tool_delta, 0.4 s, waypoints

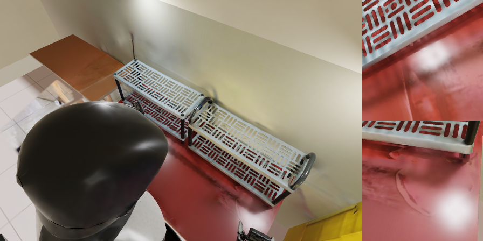R 304 901 126, 44 29 85, 89 0 -46, 120. L -221 865 664, 55 58 60, 47 39 -80, 120. Camera 1111, 0 80 60, 100 0 0

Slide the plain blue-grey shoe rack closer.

L523427546525504550500
